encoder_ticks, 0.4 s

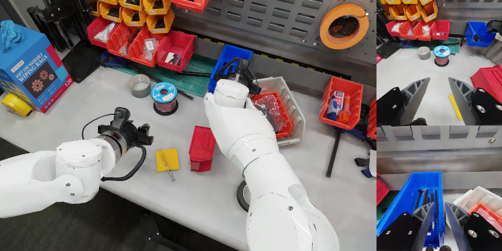R joints -165 94 135 -41 155 11 -35, 780 -23 143, 84 -4 -54, -7 -100 -3, 24. L joints -11 -17 5 -132 -132 18 69, 494 225 155, 76 5 -64, 7 -100 0, 40. Camera 193 -34 772, 48 16 -86, 32 -95 0
172,3119,3587,1585,3812,2168,1653,24,1926,1855,2104,541,550,2256,2838,40

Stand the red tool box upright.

272,3047,3609,1386,3835,2108,1600,25,1926,1855,2104,541,550,2256,2838,40
